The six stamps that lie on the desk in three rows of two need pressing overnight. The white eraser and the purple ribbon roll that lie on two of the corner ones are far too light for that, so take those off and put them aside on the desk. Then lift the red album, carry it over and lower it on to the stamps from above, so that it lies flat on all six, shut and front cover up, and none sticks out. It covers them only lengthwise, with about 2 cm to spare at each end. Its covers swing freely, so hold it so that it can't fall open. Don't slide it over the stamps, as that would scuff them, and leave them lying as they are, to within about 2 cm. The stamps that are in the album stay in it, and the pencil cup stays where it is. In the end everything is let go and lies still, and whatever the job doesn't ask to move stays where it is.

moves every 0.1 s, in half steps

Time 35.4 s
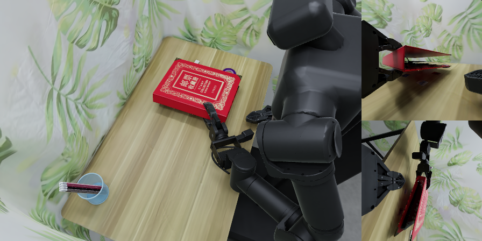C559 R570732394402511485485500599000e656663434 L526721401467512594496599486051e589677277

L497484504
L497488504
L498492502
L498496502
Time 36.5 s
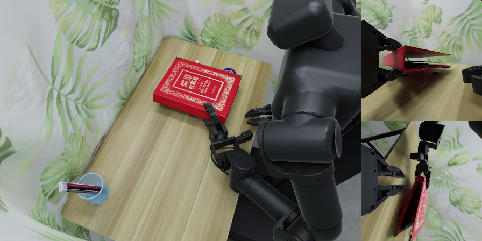C559 R570732394402511485485500599031e656663434 L526724401468510594495599488051e588678278

R500500500500500500534 L500542498
R500500500500500500522 L500528500e482506499
R500500500500500500513 L500520500e481504494
R500500500500500500505 L497514506489498492514
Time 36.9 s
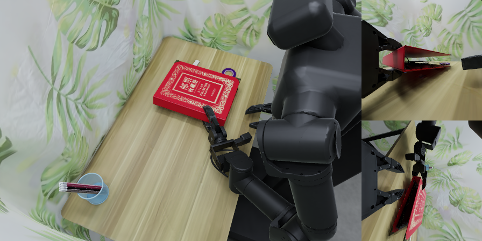C559 R570732394402511485485500599058e656663434 L526728401467511594496599487052e586679278

L494512509479498482514
L496510509473498479522
L494510509473498481515
L494512509472498485520e486504499
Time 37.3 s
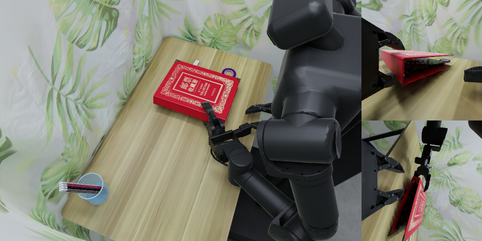C559 R570732394402511485485500599059e656663434 L524729404468531589511595471075e587679279

L492516509469500490514e477508502
L491514492477502494510
L488510477485500495500
L486516463488500498500
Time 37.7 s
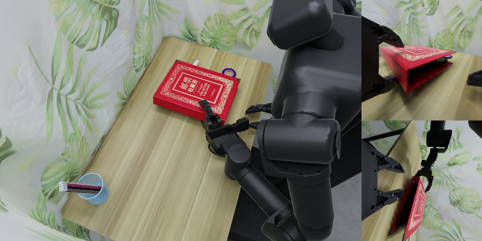C559 R570732394402511485485500599059e656663434 L522730403470544585515590459087e583680278

L489514461492500499500
L489516459494500499500
L489514459494500499500e485488469
L488504457494500499500e484484465
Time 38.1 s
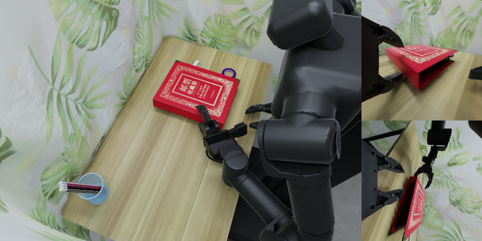C559 R570732394402511485485500599059e656663434 L519730397470545584516589458087e582678273

L488492455494500501500
L489484461494500501500
L494494466492500499500
L497496473494500499500
